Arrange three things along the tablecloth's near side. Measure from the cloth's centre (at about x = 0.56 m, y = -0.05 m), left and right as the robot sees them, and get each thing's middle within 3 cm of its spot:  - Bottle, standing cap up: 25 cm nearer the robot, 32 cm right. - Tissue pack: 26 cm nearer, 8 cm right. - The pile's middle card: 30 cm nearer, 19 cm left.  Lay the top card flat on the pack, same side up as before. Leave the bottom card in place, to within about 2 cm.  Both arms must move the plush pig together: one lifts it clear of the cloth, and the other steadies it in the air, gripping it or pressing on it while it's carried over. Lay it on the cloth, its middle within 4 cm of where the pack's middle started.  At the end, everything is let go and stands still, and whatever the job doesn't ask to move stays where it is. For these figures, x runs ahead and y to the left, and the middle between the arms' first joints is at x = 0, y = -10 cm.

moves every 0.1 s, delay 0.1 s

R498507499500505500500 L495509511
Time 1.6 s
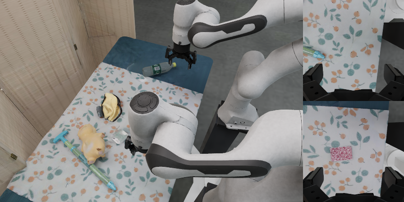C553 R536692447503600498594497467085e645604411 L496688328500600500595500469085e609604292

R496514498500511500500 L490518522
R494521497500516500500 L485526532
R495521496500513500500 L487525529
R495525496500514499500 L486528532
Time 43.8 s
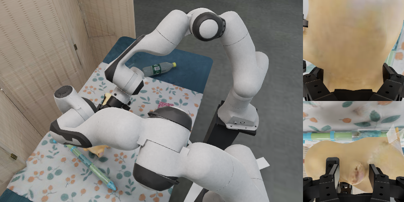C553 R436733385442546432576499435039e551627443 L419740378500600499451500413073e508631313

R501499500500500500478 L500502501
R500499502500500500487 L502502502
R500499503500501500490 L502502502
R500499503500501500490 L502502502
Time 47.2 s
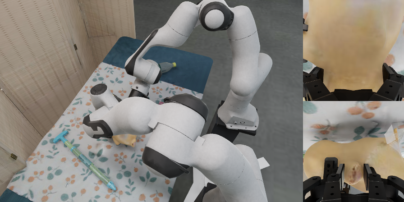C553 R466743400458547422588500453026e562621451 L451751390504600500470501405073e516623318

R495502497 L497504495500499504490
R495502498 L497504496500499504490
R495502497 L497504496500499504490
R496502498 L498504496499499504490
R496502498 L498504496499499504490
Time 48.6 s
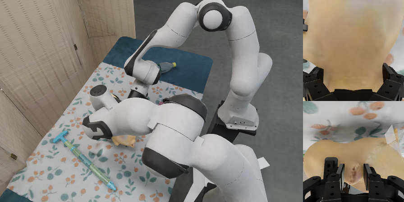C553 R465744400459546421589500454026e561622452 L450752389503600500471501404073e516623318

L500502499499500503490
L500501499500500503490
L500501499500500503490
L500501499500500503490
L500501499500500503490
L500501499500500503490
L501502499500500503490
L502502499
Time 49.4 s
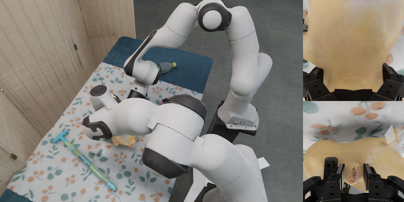C553 R465744400459546421589500454026e560622452 L450752389502600500471501404073e516623317

L502502499
R501498499 L502501498
R501498499 L502501498
R501498499 L502501498
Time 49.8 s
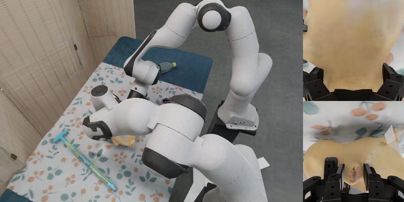C553 R465744400459546421589500454026e560623452 L450752389501600500471501404073e516623318

R501498499499500499516 L502501498500500501514
R501498499499500499516 L502500498499500501512
R500497499499500500516 L502500498499500501512
R502498499500500500507 L501499498500499501506
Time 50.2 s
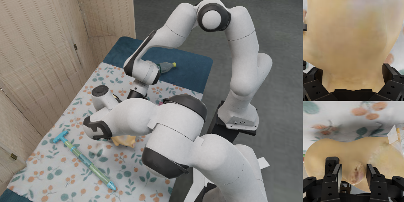C553 R465744400459545421589500454042e560623452 L450752389501600500470500404085e516623318

L503499499
L502499499
L503499499
L503499499
L503499499
L503499499
L503499499
R507493510 L503484499
R512487521 L504469498
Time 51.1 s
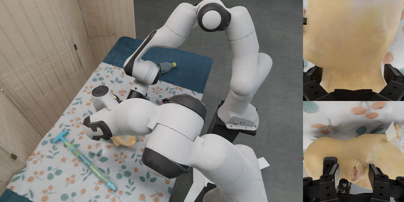C553 R465744400459545421589500454042e561622453 L450752389500600500471500404085e517622317

R514486523 L504466498
R521486527501502497500 L504456495
R528489528502503495500 L503451491
R529494524503503494500 L502457487
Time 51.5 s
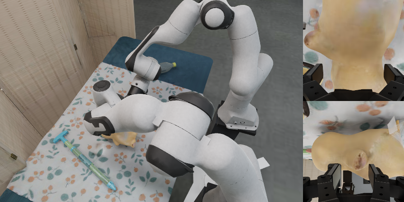C553 R465739406456545422587500451042e564619453 L451743392499600501471501404085e521618317

R534497520504506490500 L499455482
R538499515505510486500 L498454478
R535501510506509487500 L498462479
R535502510507510487500 L499466469501499496500
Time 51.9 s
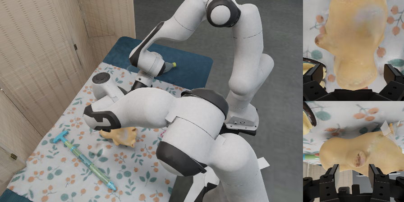C553 R470738412454550426583494444042e569614450 L452732389499600500471500404085e527613315

R534503510508511487500 L501471460503499493500
R534504510508512486500 L502474451504499491500
R529504506507509489500 L500480460503499493500
R530504506507509488500 L500481459503499494500
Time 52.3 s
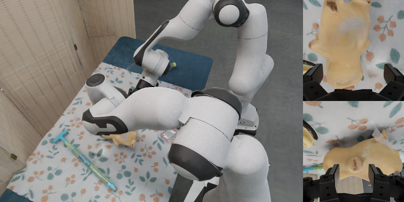C553 R475738415452558434576489436042e574610445 L453726378505600503473504404085e533608311

R530504508507510488500 L503482459504499493500
R532505510507512486500 L505481455505500492500
R529504507506509489500 L502483463504500494500
R530503508507510489500 L501482461504500494500
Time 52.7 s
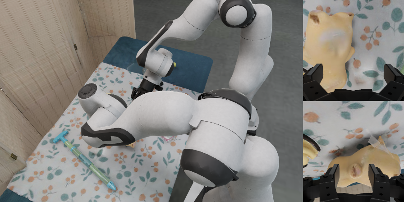C553 R480739417453565441568484428042e577606441 L455724367511599506475508404085e538605308

R530503509507511488500 L503481461505500494500
R533504510508512487500 L504480457506500493500
R529503508506509490500 L502482465505500495500
R530503508507509489500 L501481463505500495500
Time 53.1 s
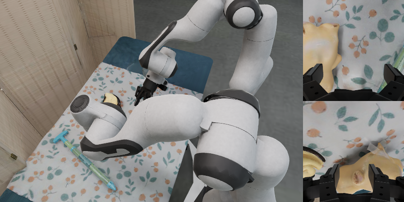C553 R484739419454572449558481421042e580604436 L457721356516598509477512404085e542603306

R531503510507510488500 L502481462505500494500
R533504511508512487500 L503479457506500493500
R529504509507509489500 L501481466506500495500
R530504509507509489500 L500481464506500495500
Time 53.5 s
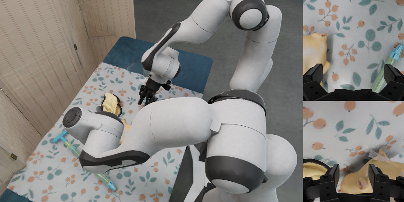C553 R489739422455578457547480414042e583602432 L459719344522597512479516404085e546601305

R531504511507509488500 L501480463506500494500
R534505513508511487500 L502479458507500493500
R530504510507508489500 L500481467507500495500
R530503510507508489500 L499479465507500495500
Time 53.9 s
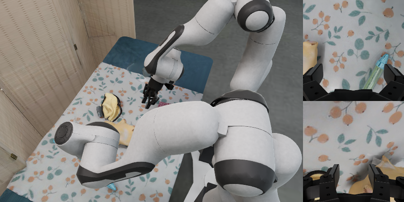C553 R493740424459584464537479409042e586601429 L461717333527595514481520404085e548601303

R531503511507509488500 L499478464508500495500
R533504513508511487500 L500477460508500494500
R529504511507509490500 L497478469508500496500
R530504510507509490500 L495477467508500495500
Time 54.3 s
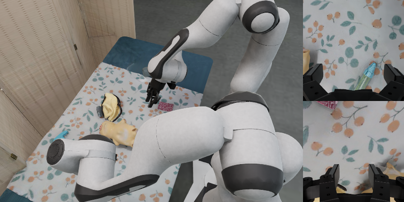C553 R498740426465589471526479406042e589600426 L463715322532593517484523404085e549600302

R532503511508510489500 L496477466508500495500
R534504513508511487500 L496476460509499494500
R530503511507509490500 L494479469508500496500
R533503513508511488500 L492482480507500497500
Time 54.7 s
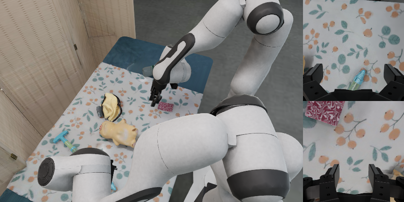C553 R502740429472593478515481403042e592599423 L465712311537591521487527405085e550600300

R538503516510514486500 L490486493506501499500
R543504520511517483500 L490488501506502499500
R546504521511519481500 L490489502506502500500
R546507520510520480500 L489489502506502500500
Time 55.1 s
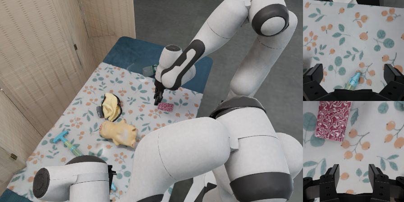C553 R509741432482598488498488401042e595598421 L466711309537590522488528405085e550600299

R544509519510521479500 L489489502505502500500
R539518517508516484500 L489489502505501500500
R533525514506511489500 L489489502505501500500
R528528510504506492500 L489489502505501500500
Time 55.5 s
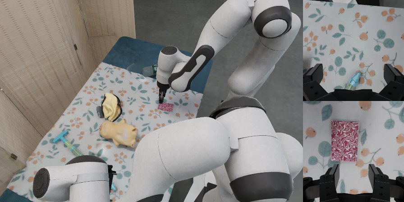C553 R516743437495600499480498402042e596598421 L466711309537590522488528405085e550600299

R522530505501503495500 L489489502505501500500
R515529501500502497500 L489489502505501500500
R512527499 L490490502505501500500
R510524498 L492493500504501500500
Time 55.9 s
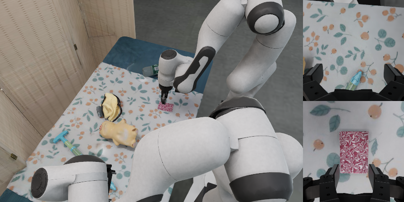C553 R519749438499600502478502403042e592599426 L464709309537590523487530405085e549600298

R510522498 L495497499503501500500
R509520499 L497500499
R508519499 L498500499
R507518498
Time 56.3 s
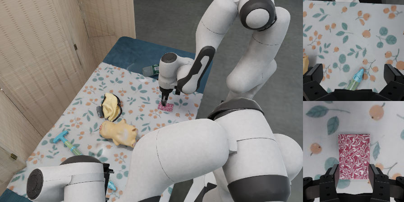C553 R520753439499600502477501403042e589600432 L463708310537589524486531406085e548601298

R506515497
R506512496
R506509496e493503503
R506507497e495502501
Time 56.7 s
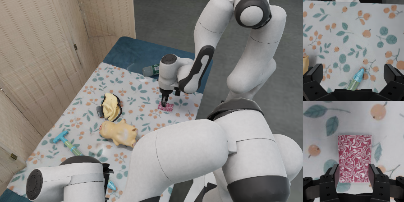C553 R520755439499600501477501403042e587601435 L463708310537589525486532406085e548601298

R507506497
R507506497
R507506498
R508506499
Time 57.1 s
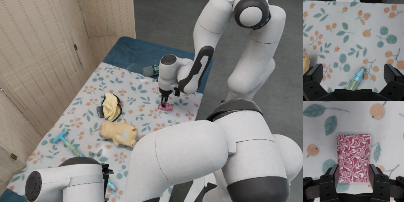C553 R520755438499600501477501403042e587601435 L463708309537589525486533406085e548601297

R508506499
R508506498
R508506498
R507506498
R508506498
R508506498
R507511498499499499525
R507515498499499499525
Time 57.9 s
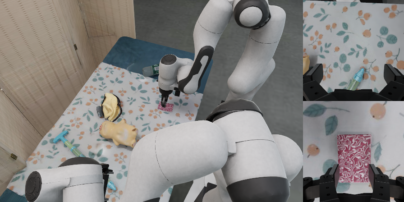C553 R520755439499600501477501403044e586601435 L463708309538589525486533406085e548601297

R507519497498500499522
R507520497498500499513
R507520496e481509508
R506519496e481509504
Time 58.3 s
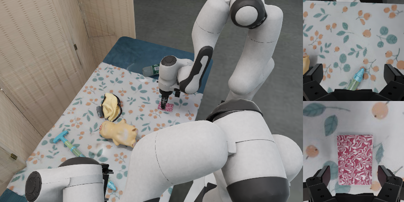C553 R520758439499600501476501403066e584603437 L463708309538589526486533406085e548601297

R506518496
R506517496
R506515497
R506512498
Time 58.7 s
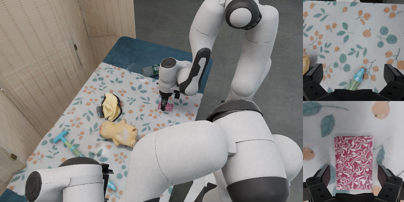C553 R520761438499600501477500403066e580604437 L463708309538589526486533406085e548601297

R506510498e491504498
R506508498e493503497
R507507498
R507506498
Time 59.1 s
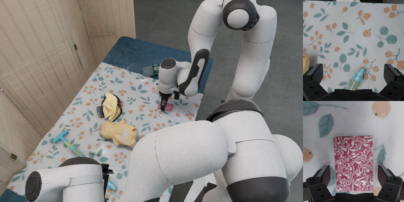C553 R520762438499600501475500403066e579605437 L463708309538589526486533406085e548601297

R507506499
R508506500
R508506500
R508506500
R508506499
R508506499
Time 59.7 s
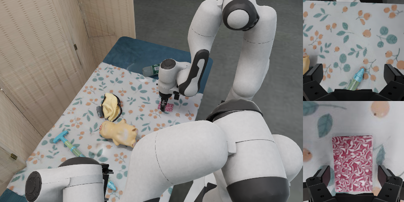C553 R520762438499600501475501403066e578605437 L463708309538589525486533406085e548601297

R507506499
R507505499
R507505499
R506504499
R506504499
R506504498
R506504498
R506504498
R506504499
R506504499
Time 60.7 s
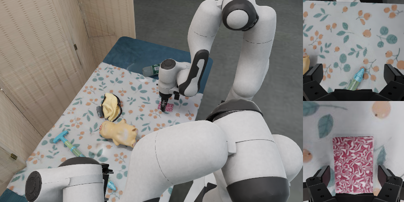C553 R520763438500600501476500403066e578605437 L463708309538589525486533406085e548601297

R506504499
R506504499
R506503499
R506503499
R505503499
R505503499
R505503499
R505503499
R505503499
R505502499
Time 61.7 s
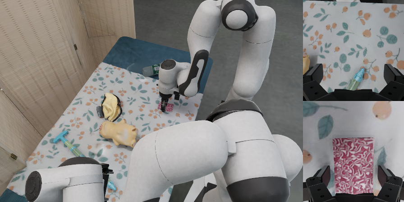C553 R520763438500600500477500403066e578605437 L463708309538589525486533406085e548601297

R504502499
R503500500
R501500500
hold
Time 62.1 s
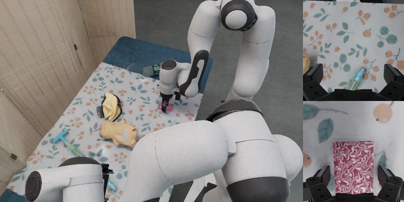C553 R521764438500600500477500403066e577605437 L463708309537589525486533406085e548601297

hold
R501499500
R501498500
R501498500
R501498500
R501498500
R501498500
R501498500
R500497500
R500497500
R500497500
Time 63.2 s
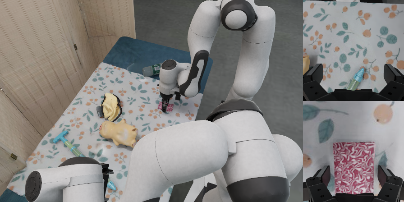C553 R521764438500600500477500403066e577605437 L463708309537589525486533406085e548601297

R500497500
R500497500
R500497500
R501498501
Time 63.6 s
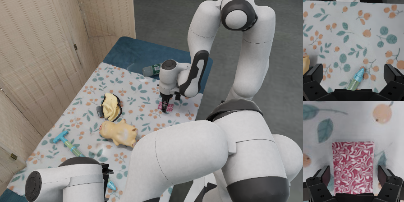C553 R521764438500600500477500403066e578605437 L463708309537589525486533406085e548601297

R501498501
hold
hold
hold
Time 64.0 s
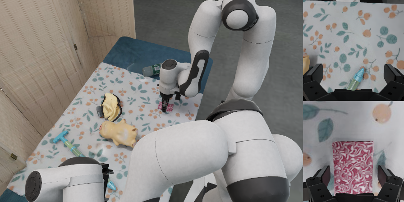C553 R521763438500600500477500403066e578605437 L463708309537589525486533406085e548601297

hold
R501501501
R501501502
R501501502
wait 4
R500501501500500499482
R500501501500500499482
R500501501500500499485
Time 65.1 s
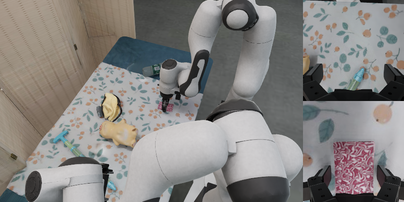C553 R521763438500600500477500403054e578605437 L463708309537589525486533406085e548601297

R500501500500500499495
hold
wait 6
R500493500
R500485499
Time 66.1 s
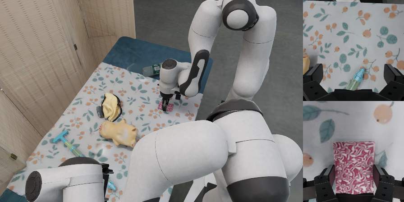C553 R522763438500600500477500403052e579605436 L463708309538589525486533406085e548601297

R499478494
R498472491
R498470486
R500471482502499502490
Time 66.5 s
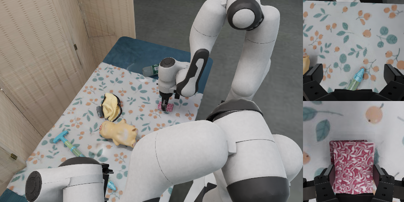C553 R520758435502600498476498403052e583603434 L463708309538589525486533406085e548601297

R503478488503500502490
R505486495503500502490
R506492502
R505495503
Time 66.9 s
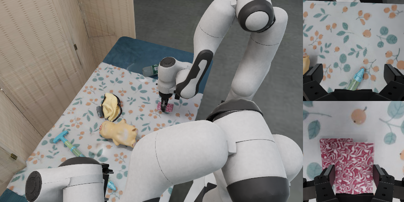C553 R520754431501600499478499403052e587600429 L463708309538589525486533406085e548601297

R504496503
R502496503
R502496503
R502496503
R502496503
R502496503
R502496502
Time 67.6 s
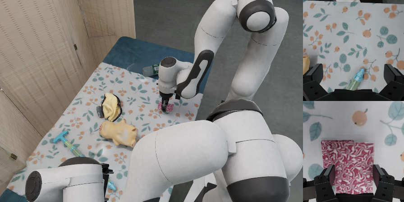C553 R521753431501600499477499403052e588600428 L463708309538589525486533406085e548601297

R501497502
R501498501
hold
hold
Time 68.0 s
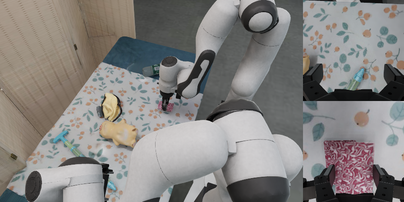C553 R521753432500600500477500403052e589600427 L463708309537589525486532406085e548601297

hold
hold
R498495485500496500490
R496489472500492500490
R495483459500487500490
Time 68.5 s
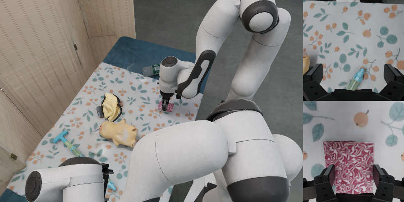C553 R521752430500600500479500402052e590599426 L463708309537589525486532406085e548601297

R496484465500488500490
R496484463501487500490
R496486463501486500490
R496488457500485499490
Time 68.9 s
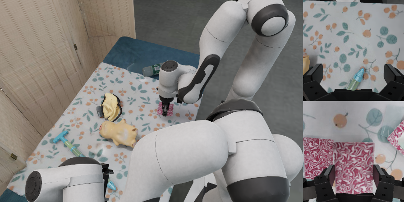C553 R520748418499600500490500400052e593598421 L463708309538589525486532406085e548601297

R496491465500488499490
R495494462500487499490
R493496460500486499490
R493498454500484499490
